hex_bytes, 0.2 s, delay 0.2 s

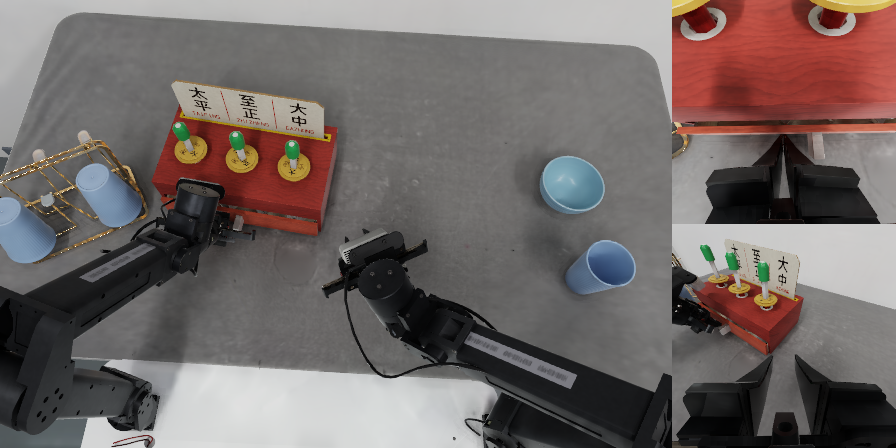R 54 734 276, -31 50 80, 92 -6 40, 30. L -204 843 353, 6 82 57, 99 3 -15, 0. Camera 876, 2 92 38, 100 -2 0

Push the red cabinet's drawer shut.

800800800800800800A8C7FD7FE8047FF7FC806FFF
